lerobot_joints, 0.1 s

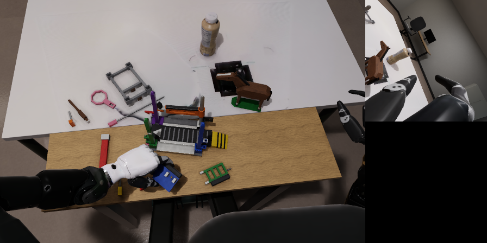R joints -12 -22 -31 -22 -20 -6 11, 427 -341 316, 85 53 -1, 25 -38 89, 28, tips -1 91 171, -1 139 179, -14 100 120, -32 100 120, -50 102 118. L joints -75 58 -116 -21 -1 2 33, 336 99 107, -17 -58 -80, 67 -66 34, 59, tips -2 87 168, -7 157 175, 7 102 116, 26 106 115, 44 111 111. Camera 117 64 872, 44 -3 -90, -8 -100 0
{"right_j1.pos": -12.5, "right_j2.pos": -22.2, "right_j3.pos": -30.7, "right_j4.pos": -21.8, "right_j5.pos": -19.6, "right_j6.pos": -5.7, "right_j7.pos": 11.4, "right_grip.pos": 28, "right_thumb_x.pos": -0.6, "right_thumb_y.pos": 91.4, "right_thumb_z.pos": 171.4, "right_index_x.pos": -1.4, "right_index_y.pos": 139.5, "right_index_z.pos": 178.6, "right_middle_x.pos": -14.3, "right_middle_y.pos": 100.1, "right_middle_z.pos": 119.8, "right_ring_x.pos": -32.0, "right_ring_y.pos": 99.9, "right_ring_z.pos": 119.6, "right_little_x.pos": -50.3, "right_little_y.pos": 102.4, "right_little_z.pos": 118.4, "left_j1.pos": -75.2, "left_j2.pos": 58.4, "left_j3.pos": -115.7, "left_j4.pos": -21.0, "left_j5.pos": -1.2, "left_j6.pos": 1.7, "left_j7.pos": 32.7, "left_grip.pos": 62, "left_thumb_x.pos": -1.8, "left_thumb_y.pos": 86.6, "left_thumb_z.pos": 168.2, "left_index_x.pos": -6.6, "left_index_y.pos": 156.7, "left_index_z.pos": 174.8, "left_middle_x.pos": 7.3, "left_middle_y.pos": 102.1, "left_middle_z.pos": 116.0, "left_ring_x.pos": 26.2, "left_ring_y.pos": 106.3, "left_ring_z.pos": 114.8, "left_little_x.pos": 44.2, "left_little_y.pos": 110.9, "left_little_z.pos": 111.4}

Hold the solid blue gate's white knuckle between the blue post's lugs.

{"right_j1.pos": -12.5, "right_j2.pos": -22.2, "right_j3.pos": -30.7, "right_j4.pos": -21.8, "right_j5.pos": -19.6, "right_j6.pos": -5.7, "right_j7.pos": 11.4, "right_grip.pos": 32, "right_thumb_x.pos": -0.6, "right_thumb_y.pos": 92.0, "right_thumb_z.pos": 171.2, "right_index_x.pos": -1.4, "right_index_y.pos": 139.0, "right_index_z.pos": 178.5, "right_middle_x.pos": -14.3, "right_middle_y.pos": 100.1, "right_middle_z.pos": 119.8, "right_ring_x.pos": -32.0, "right_ring_y.pos": 100.0, "right_ring_z.pos": 119.4, "right_little_x.pos": -50.3, "right_little_y.pos": 102.4, "right_little_z.pos": 118.4, "left_j1.pos": -75.1, "left_j2.pos": 59.2, "left_j3.pos": -114.6, "left_j4.pos": -20.4, "left_j5.pos": 5.7, "left_j6.pos": -0.4, "left_j7.pos": 37.0, "left_grip.pos": 16, "left_thumb_x.pos": -1.8, "left_thumb_y.pos": 86.5, "left_thumb_z.pos": 168.2, "left_index_x.pos": -6.5, "left_index_y.pos": 156.5, "left_index_z.pos": 174.8, "left_middle_x.pos": 7.3, "left_middle_y.pos": 102.1, "left_middle_z.pos": 116.0, "left_ring_x.pos": 26.2, "left_ring_y.pos": 106.3, "left_ring_z.pos": 114.8, "left_little_x.pos": 44.2, "left_little_y.pos": 110.9, "left_little_z.pos": 111.4}
